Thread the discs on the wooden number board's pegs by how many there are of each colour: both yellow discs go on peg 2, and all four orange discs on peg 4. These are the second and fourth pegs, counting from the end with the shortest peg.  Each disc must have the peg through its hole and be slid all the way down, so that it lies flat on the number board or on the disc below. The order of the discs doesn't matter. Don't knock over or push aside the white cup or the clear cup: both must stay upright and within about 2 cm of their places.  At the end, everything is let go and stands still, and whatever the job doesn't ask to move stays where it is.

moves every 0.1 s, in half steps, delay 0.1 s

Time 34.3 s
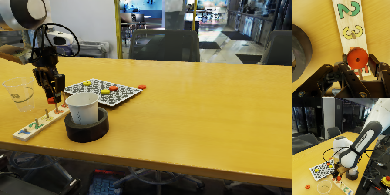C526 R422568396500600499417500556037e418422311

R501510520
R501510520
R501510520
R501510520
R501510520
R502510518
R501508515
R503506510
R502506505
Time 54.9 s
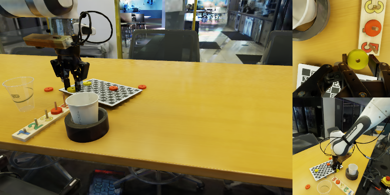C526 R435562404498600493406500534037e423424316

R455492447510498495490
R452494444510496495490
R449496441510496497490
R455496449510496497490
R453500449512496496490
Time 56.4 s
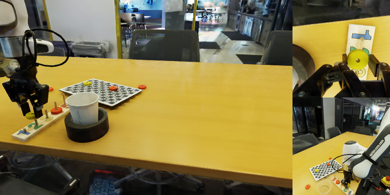C526 R415570375500600496404501529037e410419298

R490514522509500499490
R490512522509500499490
R489514524507500498490
R491512524506500500490
R493510525506502500490
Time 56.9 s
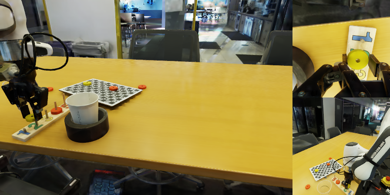C526 R415571374500600497404501529037e410419299

R493508525506502500490
R495504526506502500490
R495504526507502498490
R495502526507502498490
R495502526505502498490
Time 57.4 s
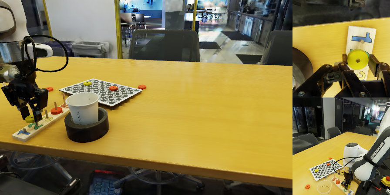C526 R414572374500600498404501529037e411420300

R494504521
R494502517
R495500513
R498498510
R500498506
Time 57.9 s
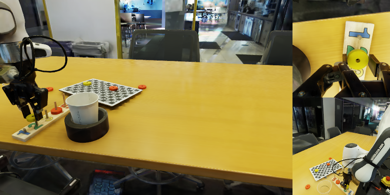C526 R414573377501600500404501529037e411420301

hold
hold
hold
R501500496
R501500496
R501500496
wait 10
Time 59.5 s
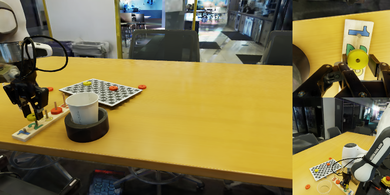C526 R414573377501600500404501529037e412420302

R501502498
R501506498
R501508498
R501510498
R500510500
R499508502
R498506506
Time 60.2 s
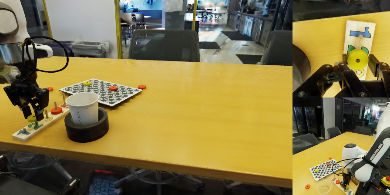C526 R414573377501600499404502529037e412420303

R497506508
R497506508
R497506509
R496506511
R498506512
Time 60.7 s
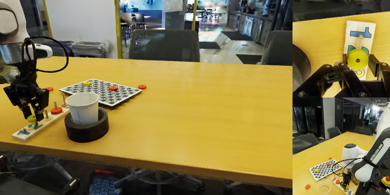C526 R414573377502600499404502529037e412420303

R498506512
R498506512
R496506511
R496506511
R496506511
R497506509
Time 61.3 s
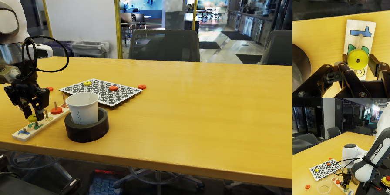C526 R414573377502600499404502529037e412420303

R495506507
R497506503
R497506501
hold
R502496501
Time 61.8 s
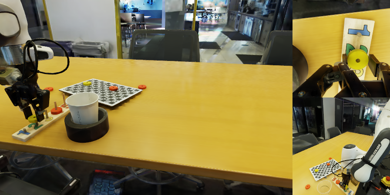C526 R413575378501600499404501529037e413421305

R502492501
R502490501
R503492499
R503492499
R503492497
R503492497
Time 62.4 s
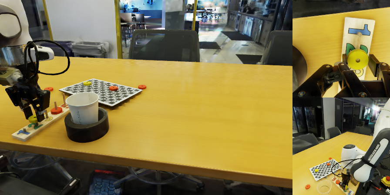C526 R413575379500600500404500530037e414421306

R501494496
R500496494
R501500492
R500500489
R500502489
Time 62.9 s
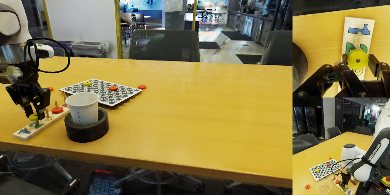C526 R414574379501600501404501530037e413420305

R498502493
R499500496
hold
hold
hold
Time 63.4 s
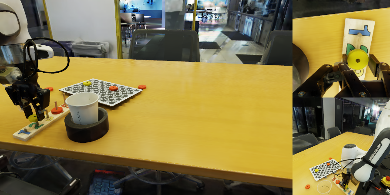C526 R414574378501600500404501529037e413420304

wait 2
R500504500
R500508500
R500512500
R501518503
R501520503
R501524504
R502528507
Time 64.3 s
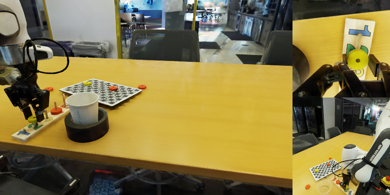C526 R414575377502600499404502529037e413420305

R501528509
R502526511
R502526513505502504490
R503522514505502504490
R503518514
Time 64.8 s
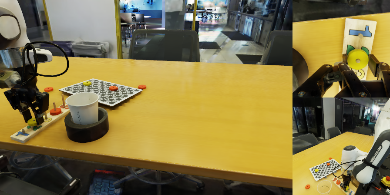C526 R414576377502600498404502528037e414421307

R503516514
R503514514
R503514514
R503512510
R502510507
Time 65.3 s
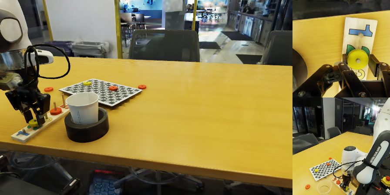C526 R414578378501600500404501529037e415421308

R500506506
R500500506
R498498506
R498498506
R498498506
R499498504
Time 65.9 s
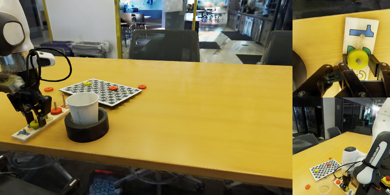C526 R414579378501600500404500529037e416422310

hold
hold
hold
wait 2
R501500498498500499515
R501500498498500499515
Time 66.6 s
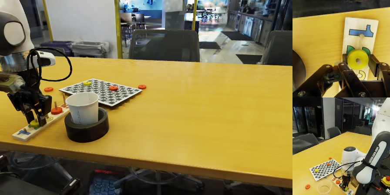C526 R414579379500600501404500529037e416422310

R501492498498500499524
R501484498498500499517
R501458498498500499509
R501432496
R514400520
